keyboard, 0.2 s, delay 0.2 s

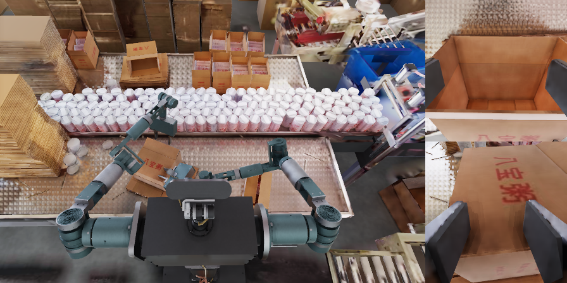R -226 1148 539, -80 42 44, 48 0 88, 40. L -253 1149 749, -10 97 -24, 92 0 -39, 80. Camera 1314, 2 84 54, 100 -2 0

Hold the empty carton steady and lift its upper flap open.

R> w1 x1 L> f3 s1 x1
